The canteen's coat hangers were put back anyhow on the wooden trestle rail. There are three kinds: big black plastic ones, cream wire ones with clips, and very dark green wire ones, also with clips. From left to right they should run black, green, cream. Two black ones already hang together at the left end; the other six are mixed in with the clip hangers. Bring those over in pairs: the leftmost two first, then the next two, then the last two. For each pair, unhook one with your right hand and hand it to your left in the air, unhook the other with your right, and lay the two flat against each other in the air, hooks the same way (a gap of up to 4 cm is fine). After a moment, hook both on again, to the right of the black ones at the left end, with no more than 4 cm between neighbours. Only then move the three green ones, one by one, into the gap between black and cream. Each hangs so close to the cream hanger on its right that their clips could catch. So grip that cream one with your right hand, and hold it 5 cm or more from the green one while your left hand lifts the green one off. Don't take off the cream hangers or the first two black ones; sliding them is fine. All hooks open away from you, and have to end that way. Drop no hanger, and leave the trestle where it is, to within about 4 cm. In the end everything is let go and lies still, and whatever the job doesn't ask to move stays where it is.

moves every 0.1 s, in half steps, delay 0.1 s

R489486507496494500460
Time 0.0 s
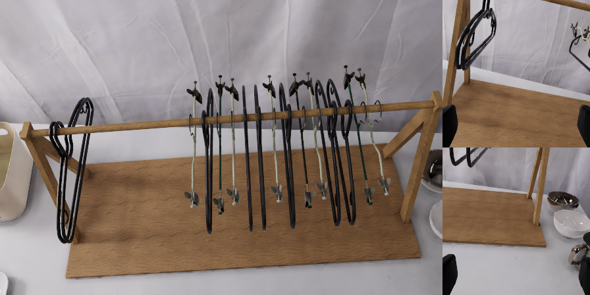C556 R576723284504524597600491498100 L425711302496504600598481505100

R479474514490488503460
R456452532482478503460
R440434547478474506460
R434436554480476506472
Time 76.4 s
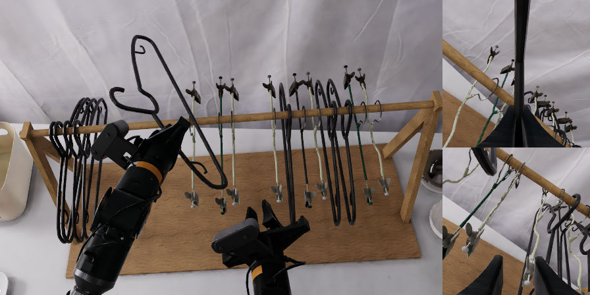C556 R507687337494529595588457519025 L466658364516540590565427521003

R551556484485522541500
R549556482485522539500
R545552484487520535500
R535540489488516527500
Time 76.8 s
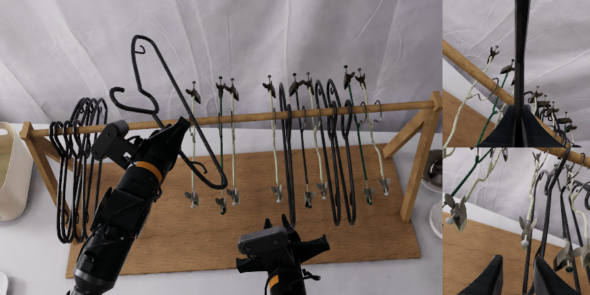C556 R515696334498536593597478511025 L466658364516540590565427521003

R529532490492514523500
R525526490492514521500
R523524492494514519500
R522522494495512514500
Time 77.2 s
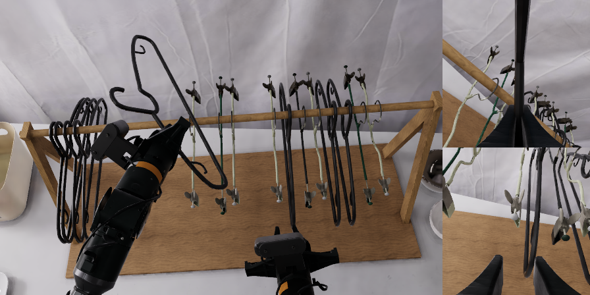C556 R518700332499540592599490506025 L466658364516540590565427521003

R518516497497508510500
R516514497497508508500
R514512497497508508500
R516514497497508508500
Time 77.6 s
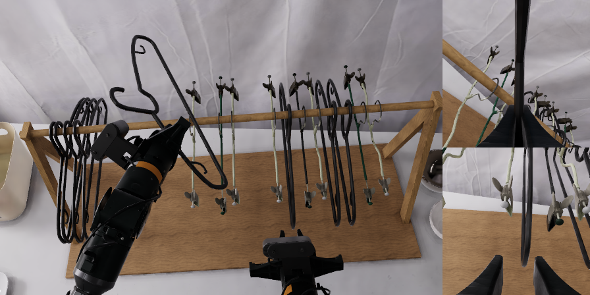C556 R520703331500542591600496502025 L466658364516540590565427521003

R518516495497508508500
R514512497497506506500
R510506499498504504500
R506502501
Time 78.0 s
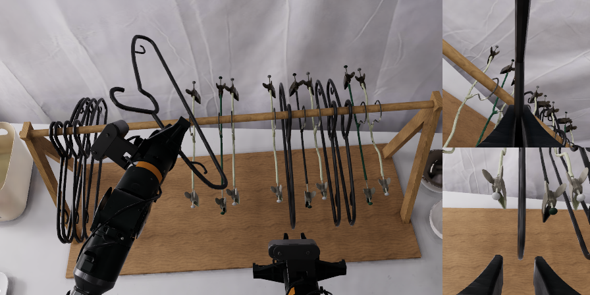C556 R521704330501543590600499500025 L466658364516540590565427521003

R506502501
R506502501
R506502501
R504502502
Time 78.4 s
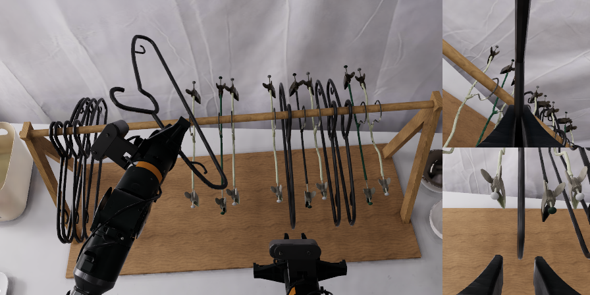C556 R522705330501543590600500500025 L466658364516540590565427521003

hold
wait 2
R503510518500504500500
R503518536
R503528558500504500500
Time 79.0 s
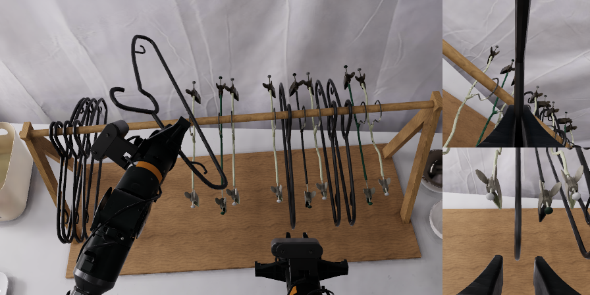C556 R523705331502543590600500498025 L466658364516540590565427521003

R496532571
R492522551
R491516541
R491512537
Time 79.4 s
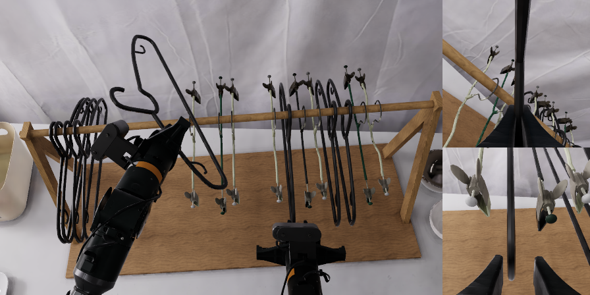C556 R524710340504544590600500495025 L466658364516540590565427521003

R492508529502498498492
R492504519502498498492
R493500509502498498495
R493498507
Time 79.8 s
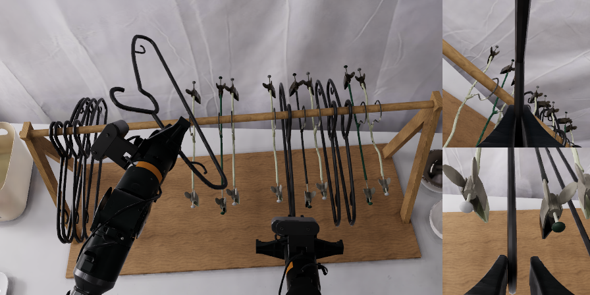C556 R524712343504544590600500495018 L466658364516540590565427521003

R493498507
R493498507
R494498504500498498482
R496500502500498498482
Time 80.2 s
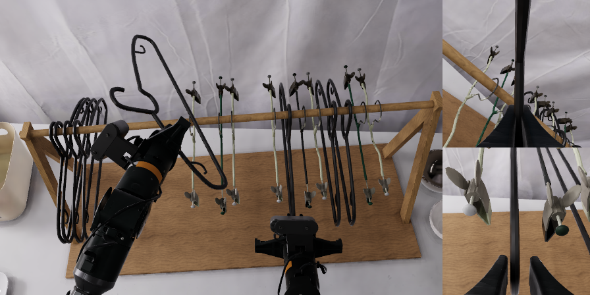C556 R523712344504544590600500496012 L466658364516540590565427521003

R498500500500500498495
hold
hold
hold
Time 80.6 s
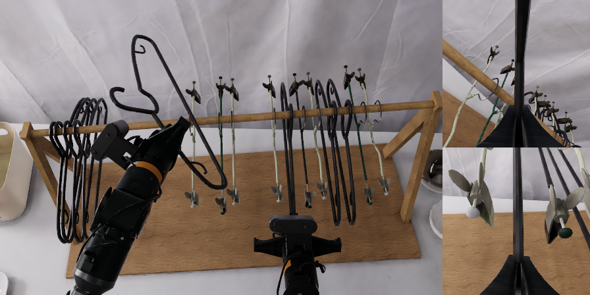C556 R523712344504543590600500496004 L466658364516540590565427521003

R500484498
R500466498
R501448494
R503434490
R505446490
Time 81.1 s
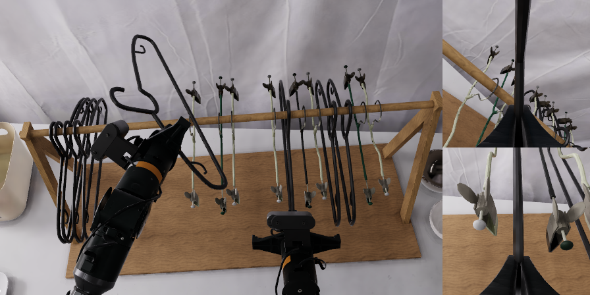C556 R522708344504544590600499496004 L466658364516540590565427521003

R505466492
R503484494
R503488494
R503488494
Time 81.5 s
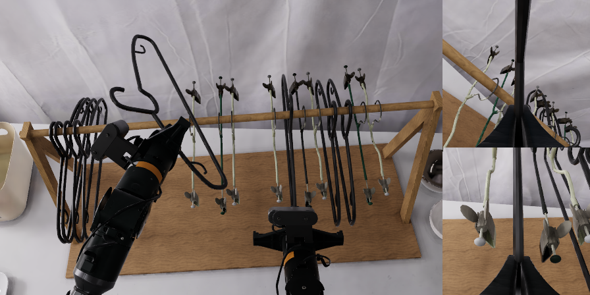C556 R523704344505544590600498496004 L466658364516540590565427521003

R501488494
R502490496
R500494498
R500496498
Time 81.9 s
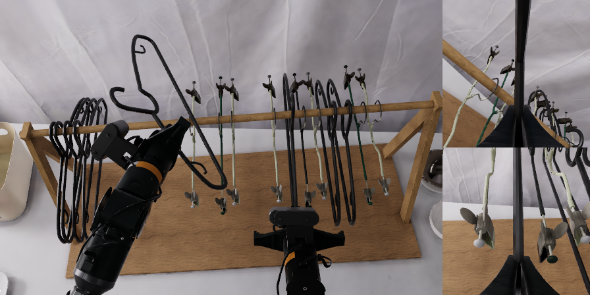C556 R523703343505544590600499495004 L466658364516540590565427521003

hold
hold
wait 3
R498502480
R499502458
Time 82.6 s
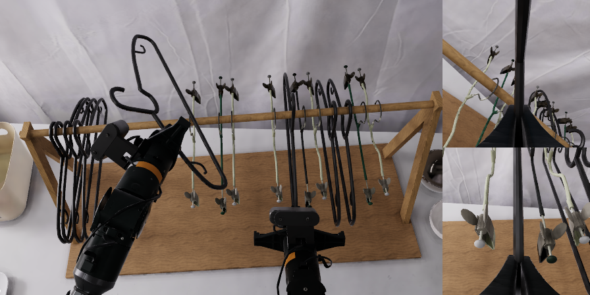C556 R523702343505543590600499495004 L466658364516540590565427521003

R499504438
R500506428
R500506424498498502497
R499506420496496502497
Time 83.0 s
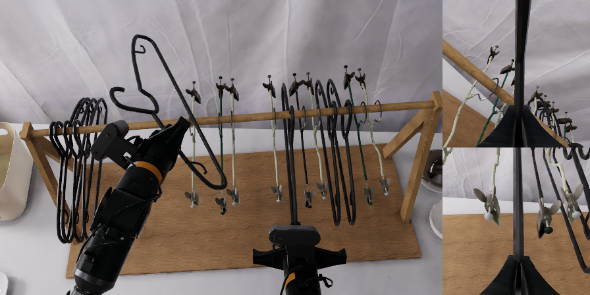C556 R522701331503544590600500497004 L466658364516540590565427521003

R505498417493494509497
R511494415489496511497
R511494435491498509497
R517482434491498513497
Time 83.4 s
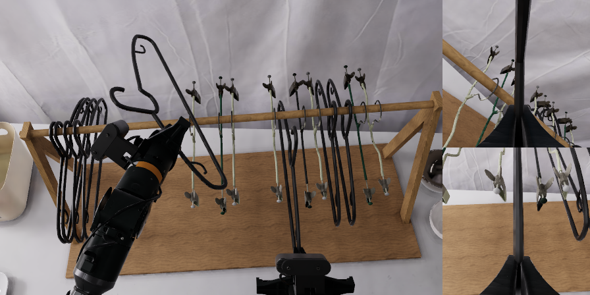C556 R522699318497547588600507499004 L466658364516540590565427521003

R520468426491496515497
R525452420492494519497
R525446420494492519497
R528448429495490516497
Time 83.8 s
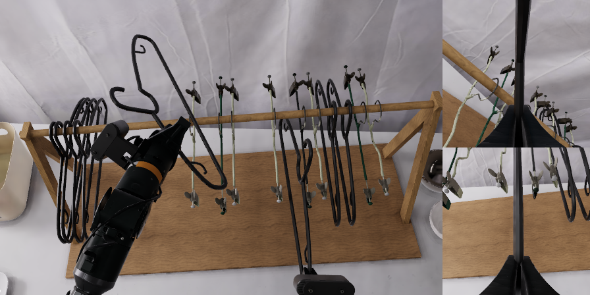C556 R525692307491549587599517501004 L466658364516540590565427521003

R529448435497490514497
R536456445499488510497
R542462452499486506497
R549468458500482502497
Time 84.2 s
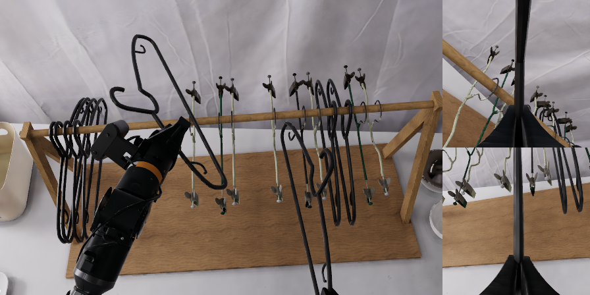C556 R531683296482549585596526506004 L466658364516540590565427521003

R551470460502476498497
R538466471507476489497
R523466482511476483497
R498458502514480475497
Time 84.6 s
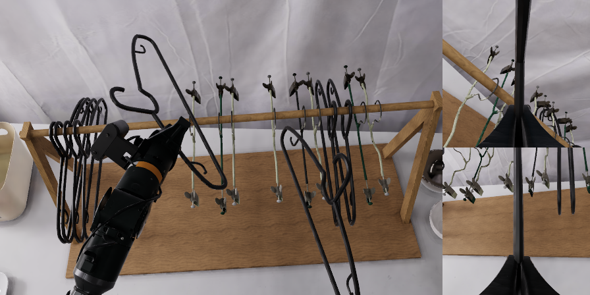C556 R540676290471547584595526518004 L466658364516540590565427521003

R475454518515482469497
R461454537517486464497
R450460548519488462497
R443464559519490462497
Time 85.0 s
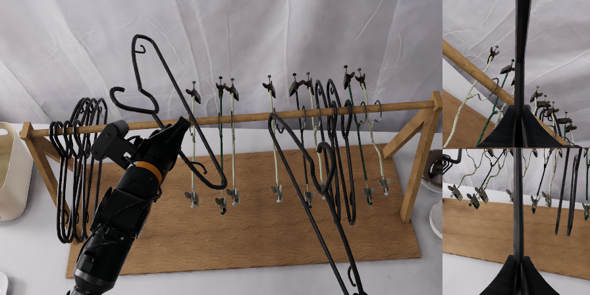C556 R538667293472544585596507528004 L466658364516540590565427521003

R437462565521490462497
R451470556518492470497
R451472560518494472497
R450474568520494470497
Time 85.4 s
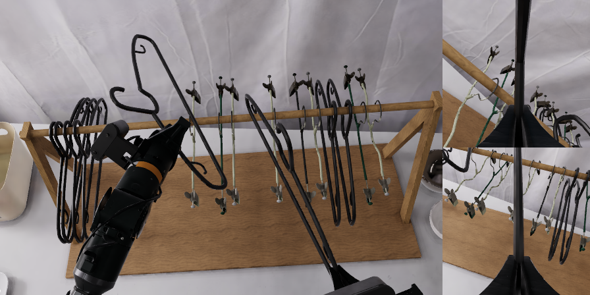C556 R530663300476543587595490531004 L466658364516540590565427521003

R451470568520494472497
R448472573522494470497
R446472577522494470497
R448474575520494470497
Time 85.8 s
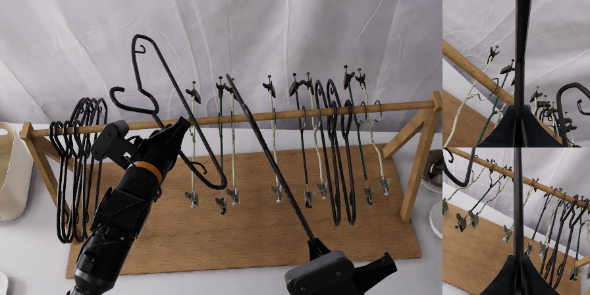C556 R523659310481539590591473531004 L466658364516540590565427521003

R448478577520494470497
R447480581522494470497
R448482579522494470497
R445484581522494470497
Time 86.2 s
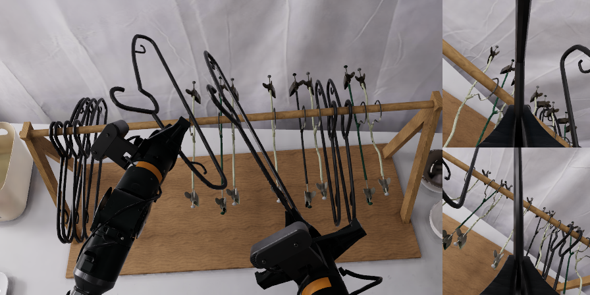C556 R516656322484533593585456530004 L466658364516540590565427521003

R443486581522494470497
R442490579522496470497
R438500575522496470497
R436506574522496472497
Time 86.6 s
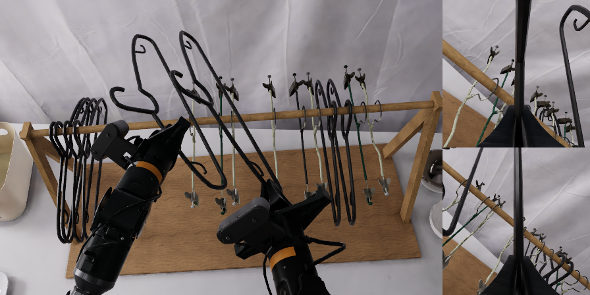C556 R507654333487526596576440526004 L466658364516540590565427521003

R436510570520494474497
R438520551516496479497
R445526535511496485497
R452528522509496491497
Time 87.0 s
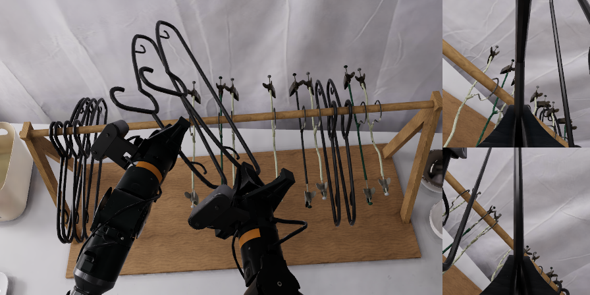C556 R499657343489520597567429522004 L466658364516540590565427521003

R457524514508496495497
R462520505506496500497
R468520501
R472520500
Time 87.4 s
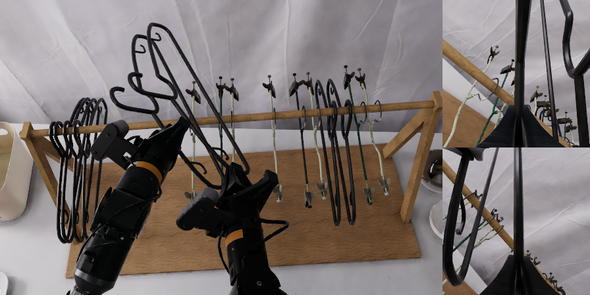C556 R494660344490517598564426520004 L466658364516540590565427521003

R476524500
R476526502
R476528502
R478526502
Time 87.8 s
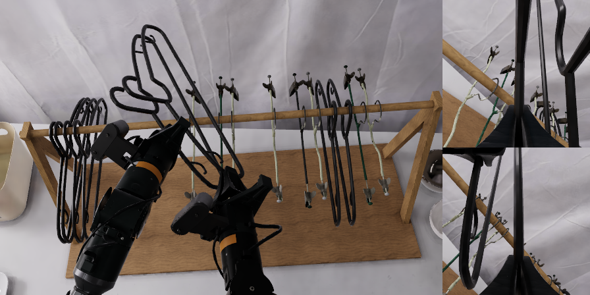C556 R492661343489516598565426519004 L466658364516540590565427521003

R482522501
R488518503
R490516505
R492516505
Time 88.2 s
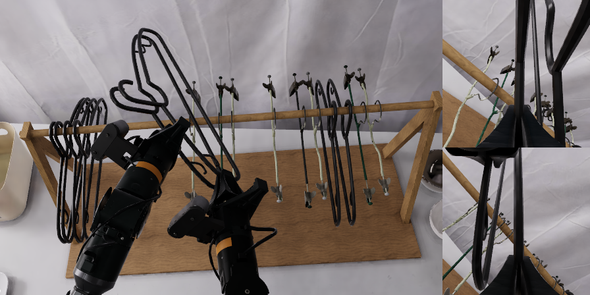C556 R490663343489516598565426520004 L466658364516540590565427521003

R492514505
R492514505
R492510505
R492506503
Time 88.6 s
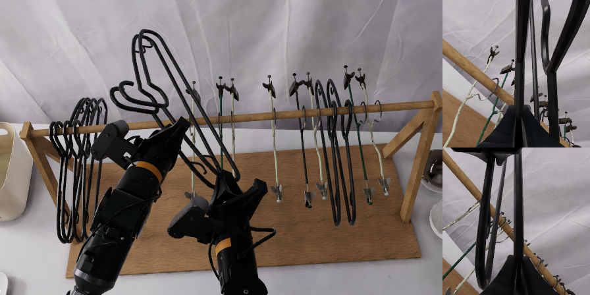C556 R490664343489516598564426519004 L466658364516540590565427521003

R494504500
R496500500
hold
hold
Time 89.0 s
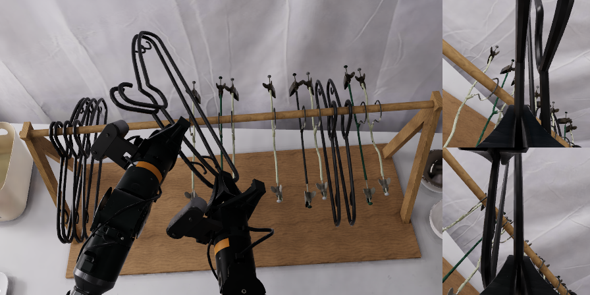C556 R489665344489516598564426520004 L466658364516540590565427521003

hold
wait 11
L486514495
L473528490
L461534469501500510499
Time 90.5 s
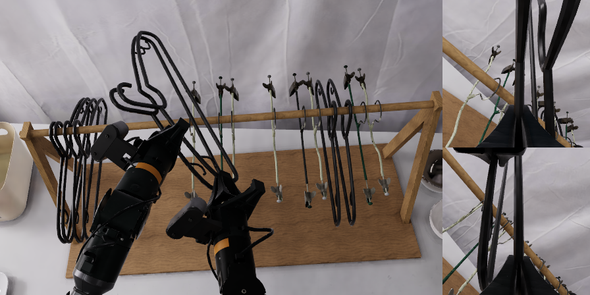C556 R489665344489516598564426520004 L465660363516541590565428521003

L457532447501500516499
L466518451503500516499
L465512447506500520499
L467512441506500524499
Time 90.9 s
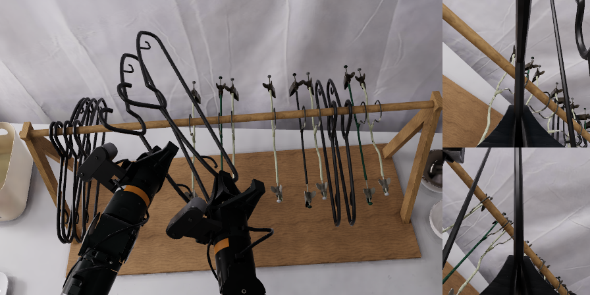C556 R489665344489516598564426520004 L458665356512542590570432522003

L464514435504498526499
L466514433504498524499
L466518433502498524499
L464522433502498524499
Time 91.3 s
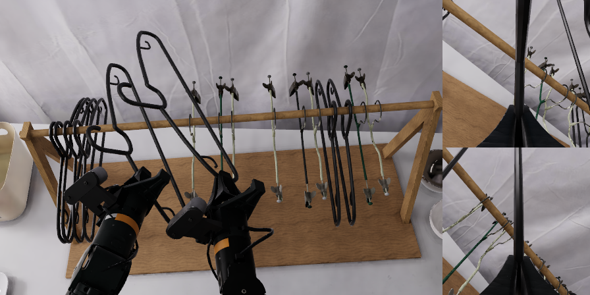C556 R489665344489516598564426520004 L452667346506540591579442520003

L462526433502500524499
L460528433502500524499
L458532431502500524499
L456534429500498526499
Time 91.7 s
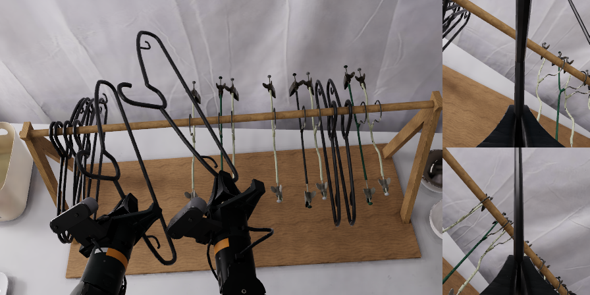C556 R489665344489516598564426520004 L446672334501538592587454518003

L452540432500498526499
L448542434502498528499
L462530455501500518499
L464534459501500518499
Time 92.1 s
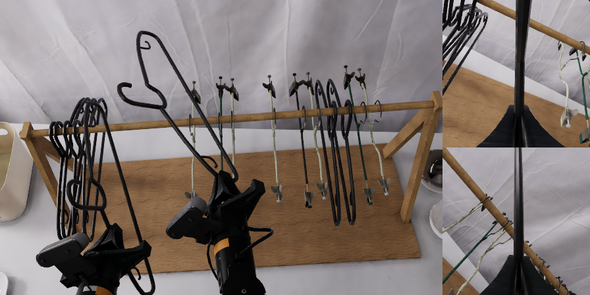C556 R489665344489516598564426520004 L439677324497537593592464517003

L462540457500500520499
L456554455498500526499
L454560460498500528499
L460564473494500529499
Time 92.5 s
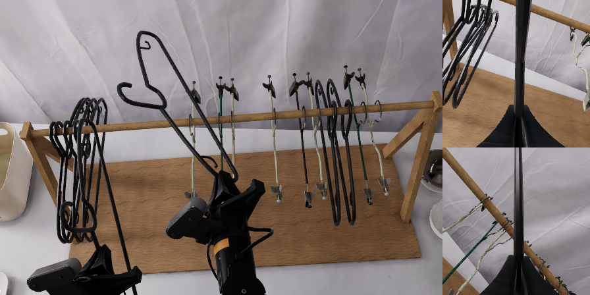C556 R489665344489516598564426520004 L433684316494535593595474515003

L464564483492500529499
L474560500488500529499
L481554512488500527499
L488542529484500523499
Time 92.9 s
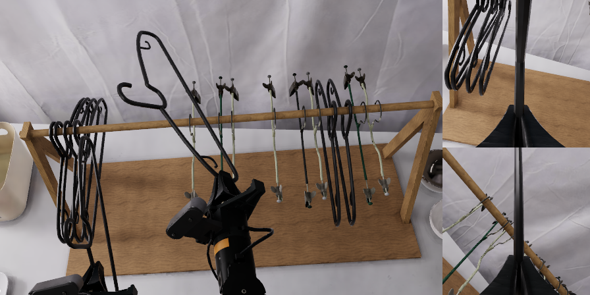C556 R489665344489516598564426520004 L428693314490538592598488516003

L492536543480500522499
L494524553477500516499
L499510558477500510499
L499498560478502506499
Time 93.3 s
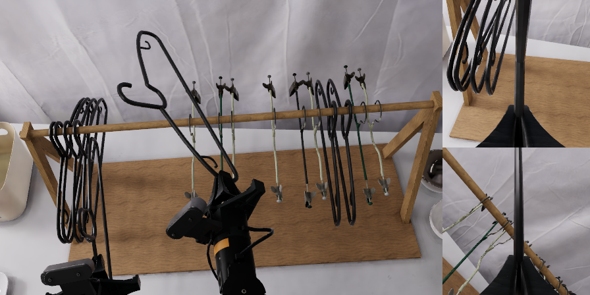C556 R489665344489516598564426520004 L427699322484547587599502517003

L497494562478502504499
L493490563480504500499
L491486563480506498499
L491484565480508496499
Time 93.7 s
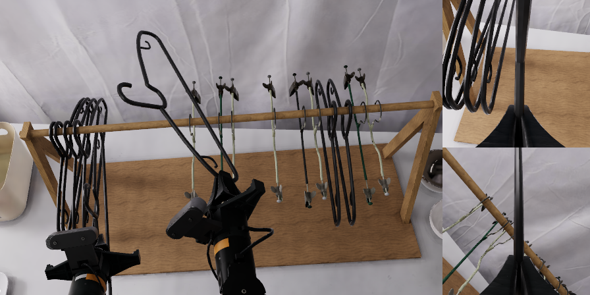C556 R489665344489516598564426520004 L425698331483556581599507516003

L493482563479508494499
L496488543483506493499
L495494535483506493499
L493494531485506493499
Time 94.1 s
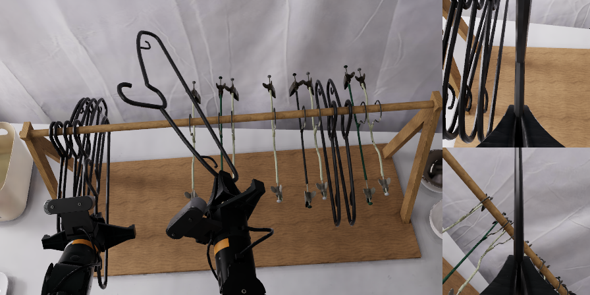C556 R489665344489516598564426520004 L424696341488564576599506511003

L493494531485506493499
L496494526487506493499
L499496516491504493499
L499498514494504495499
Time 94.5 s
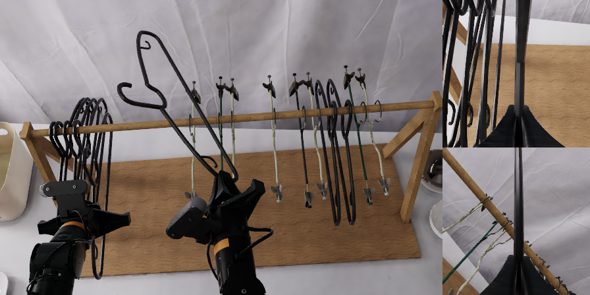C556 R489665344489516598564426520004 L422694345491569572600504508003

L499498514494504495499
L497496516493504493499
L497496516493506493499
L499496516491506493499
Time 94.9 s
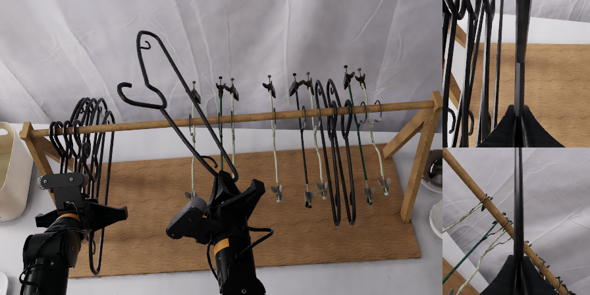C556 R489665344489516598564426520004 L421694348494571571600503506003

L501498512494504495499
L502500506496502494499
hold
L504500502
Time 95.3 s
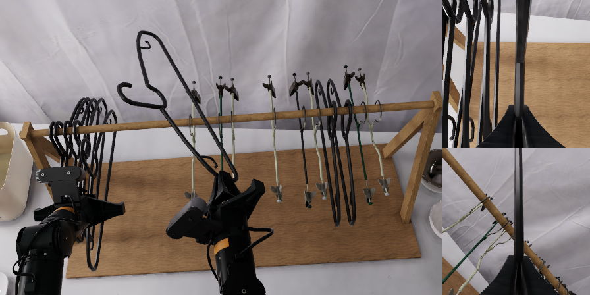C556 R489665344489516598564426520004 L421693349496572569600501504003

L504500502
L504500502
hold
hold
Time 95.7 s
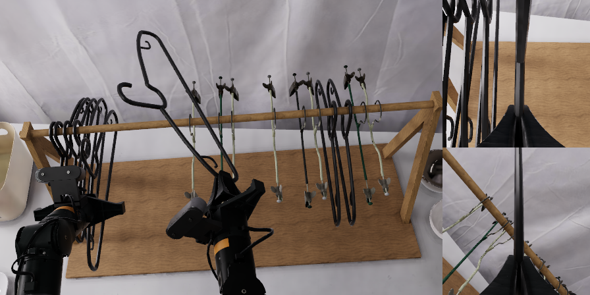C556 R489665344489516598564426520004 L421693349497573569600500504003

hold
hold
hold
L495494516500496502499
L493488533500492504499
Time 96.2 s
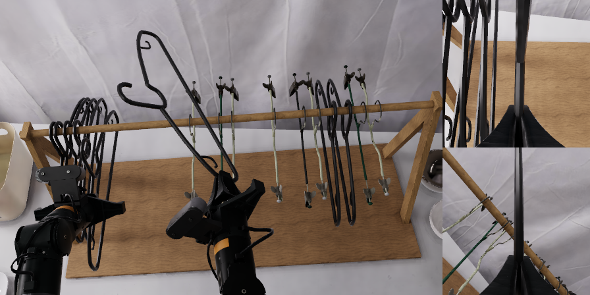C556 R489665344489516598564426520004 L421693350498573568600499504003

L488488545500492504499
L488494549500494504499
L490498551
L492498553
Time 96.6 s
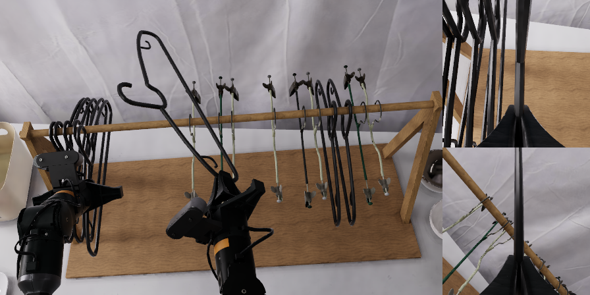C556 R489665344489516598564426520004 L419692357495573568600501507003

L492506551
L492514547
L497532534
L498542526
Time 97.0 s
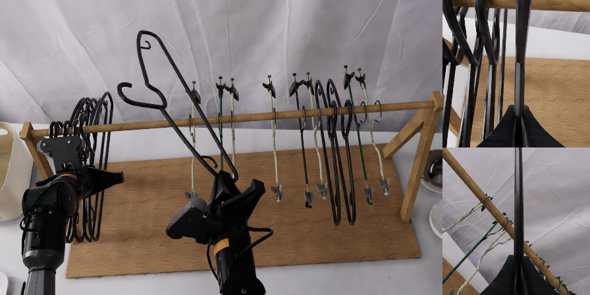C556 R489665344489516598564426520004 L418695366495574567600501508003

L497542516
L501544510
L502530504
L502516502
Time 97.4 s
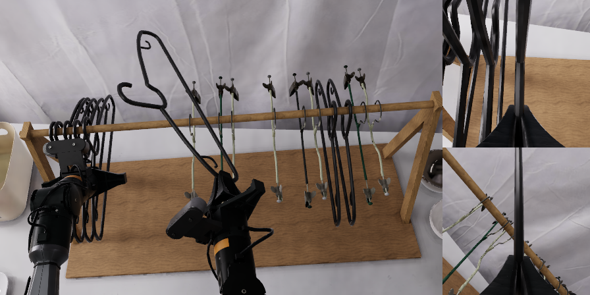C556 R489665344489516598564426520004 L417700368494573568600501508003

L502506502502502502515
L504502502502502502515
L504502500500502502510
L504504500
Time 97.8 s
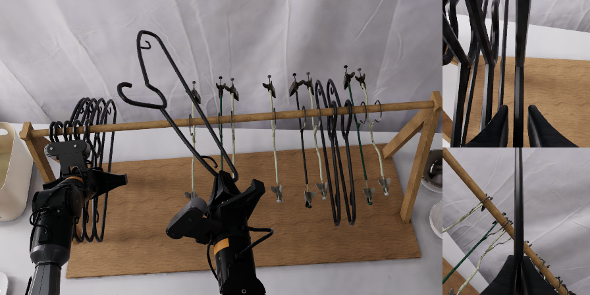C556 R489665344489516598564426520004 L417701368494573568600501508016

L502504498
hold
L502488482
L503470464
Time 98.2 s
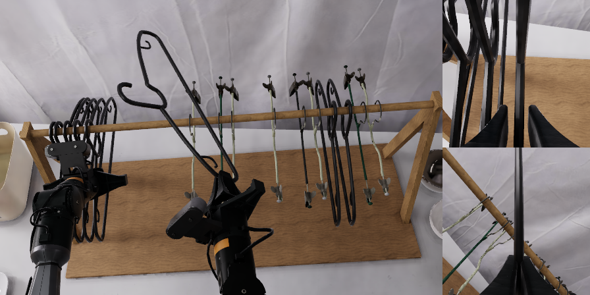C556 R489665344489516598564426520004 L417702368494573568600501508016

L503452436
L503444415
L511430411505494494520
L513418415511484487521
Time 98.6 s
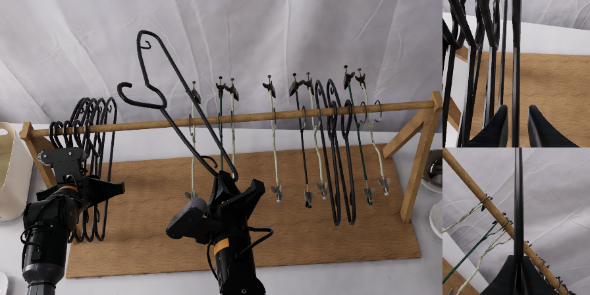C556 R489665344489516598564426520004 L419692357494572570600501507025

L519412436518476478511
L522412454522470472500
L526418472524470470500
L527416482528472470500
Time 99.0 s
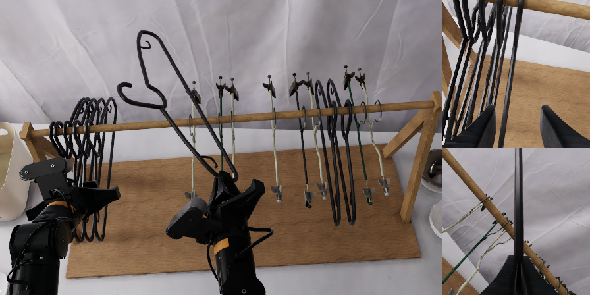C556 R489665344489516598564426520004 L422680349493565575598489518036

L529418490529474467500
L530416494531474467500
L532416497533476467500
L534416499535478467500
